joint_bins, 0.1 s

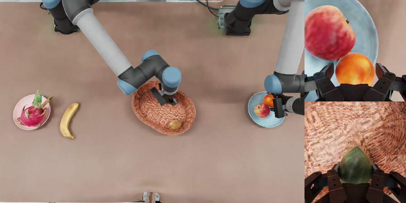R joints -138 -40 64 -114 -90 94, 495 97 54, 0 0 -100, -79 -61 0, 51. L joints -178 -60 101 -108 -96 77, 496 650 43, -40 -11 -91, -87 -25 41, 80. Camera 824 33 1084, -29 -1 -96, -3 100 -1

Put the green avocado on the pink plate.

128 125 124 135 128 128 34 128 126 121 136 128 128 240
